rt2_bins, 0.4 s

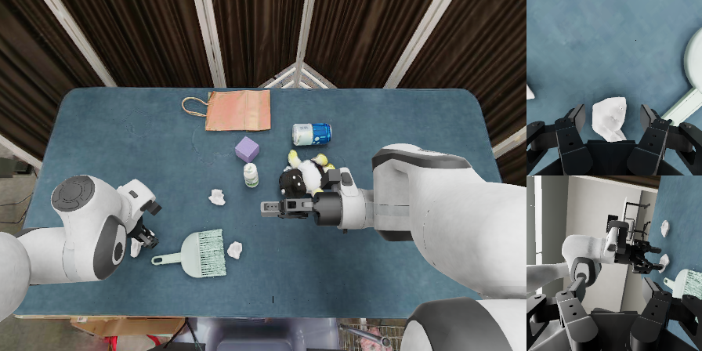R 407 -19 203, -5 100 0, 14 1 -99, 65. L 378 303 42, 0 1 -100, -62 -79 -1, 62. Camera 225 -20 849, 38 2 -93, 4 -100 0

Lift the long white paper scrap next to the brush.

0 127 128 128 127 129 128 59 128 128 125 128 128 128 68
